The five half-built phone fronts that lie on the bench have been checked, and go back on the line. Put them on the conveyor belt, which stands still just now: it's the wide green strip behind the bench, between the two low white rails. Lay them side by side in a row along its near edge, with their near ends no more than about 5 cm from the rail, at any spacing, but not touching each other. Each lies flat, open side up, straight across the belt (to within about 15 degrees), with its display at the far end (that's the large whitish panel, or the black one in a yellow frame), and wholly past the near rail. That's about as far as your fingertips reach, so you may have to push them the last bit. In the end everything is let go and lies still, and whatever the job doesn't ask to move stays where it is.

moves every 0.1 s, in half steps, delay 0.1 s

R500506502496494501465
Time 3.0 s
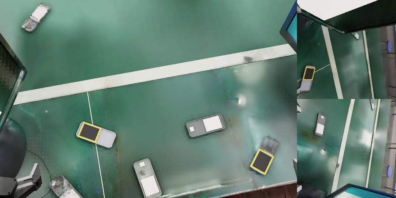C570 R592717301465558574589497545107e612688178 L425717294507556582600500492107e456713183

R497512504494486503465
R499520510492474499473e575482539
R498528512489466494491e594474553
R501536510487462490500
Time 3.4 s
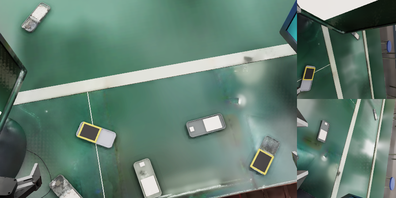C570 R591722302453563562580501560072e621686184 L425717294507556582600500492107e456713183

R498534512491462491500
R499536510491462489500
R499536508491464489500
R497534508491464489500
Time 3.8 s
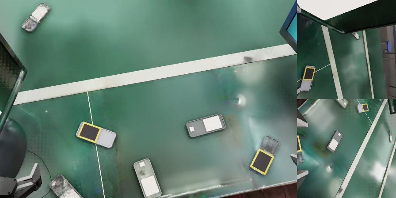C570 R590728303443570544561500579072e636680197 L425717294507556582600500492107e456713183

R497536508491462489500
R499536508494462487500
R501536508496462487500
R499536508496462487500
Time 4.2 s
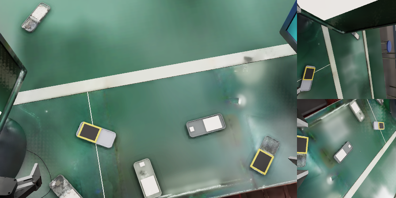C570 R590735305440576524536500593072e645675211 L425717294507556582600500492107e456713183

R499536508496464487500
R499534508496462487500
R499536508496462485500
R501536508498462486500
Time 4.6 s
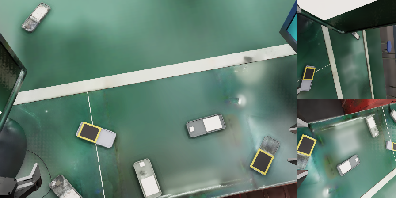C570 R589743306443582506510500600072e650670227 L425717294507556582600500492107e456713183

R501534508500462486500
R503534510502464486500
R501532510502462486500
R501532510502462486500
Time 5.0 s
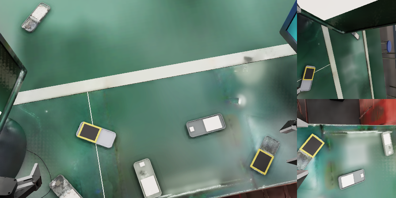C570 R590750306452587491482501598072e650667241 L425717294507556582600500492107e456713183

R498530516506464487500
R492528517507464491500
R492528515505464491500
R494530515505464491500
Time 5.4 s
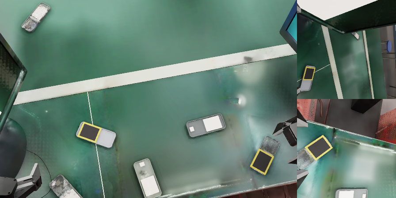C570 R590757308465592482455501590072e645674247 L425717294507556582600500492107e456713183

R492532515507464491500
R494532515509464491500
R494530513509464491500
R494528511507468493500
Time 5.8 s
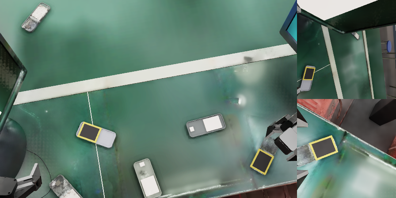C570 R590764310478595480433500574072e640681253 L425717294507556582600500492107e456713183

R493524509507474495500
R497520510505478495500
R497510506503488496500
R497508506502490498500
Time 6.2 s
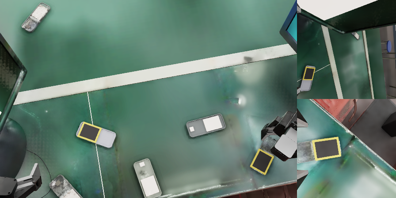C570 R589768311484597480422501563072e636684256 L425717294507556582600500492107e456713183

R497510506504488499500
R495510505504488499500
R495510503502490498500
R497510504502490498500
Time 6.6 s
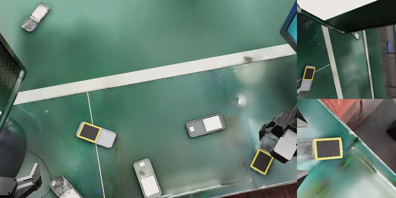C570 R589770312488597481417500556072e634685258 L425717294507556582600500492107e456713183

R497510506504490499500
R497508506504492499500
R498504502
hold
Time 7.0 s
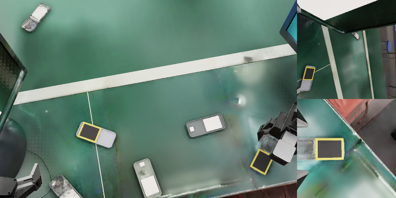C570 R589771313490598482414500551072e633686259 L425717294507556582600500492107e456713183

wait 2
R500520502
R501540504
R500550500
R498546500
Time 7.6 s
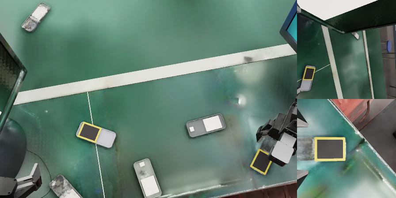C570 R589778313490598483414500551072e631688260 L425717294507556582600500492107e456713183

R498534500
R500520500
R500514502
R500508502498498500461
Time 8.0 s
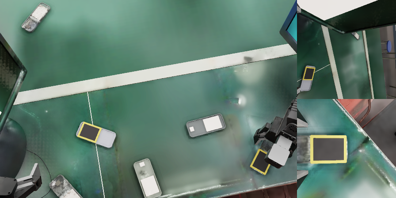C570 R590783313490598482414500551072e628691261 L425717294507556582600500492107e456713183

R498502500498498502461
R498498502500500500472
R500500500500502500487
R500500500500500500487
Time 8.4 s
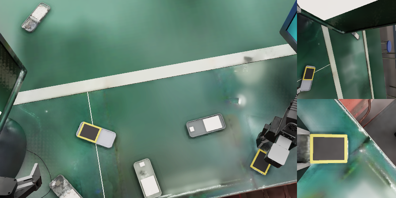C570 R589784313490598482414500551047e627691262 L425717294507556582600500492107e456713183

R500500500500500500487
R500492500
R500482500
R502470500
R502464500
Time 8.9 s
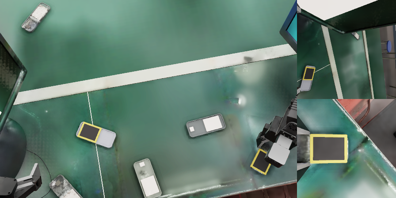C570 R589780313489598481414500551047e628690261 L425717294507556582600500492107e456713183

R502478500
R502494500
hold
hold
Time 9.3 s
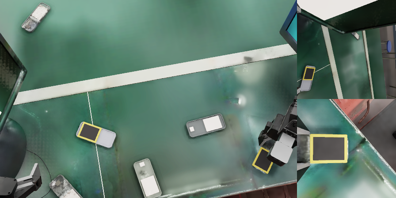C570 R589778313489598482414500551047e630689260 L425717294507556582600500492107e456713183

hold
R500498500500502500490
R500498500500506500490
R490494499500520500490
R482492496500534500490
R479496491500538500490
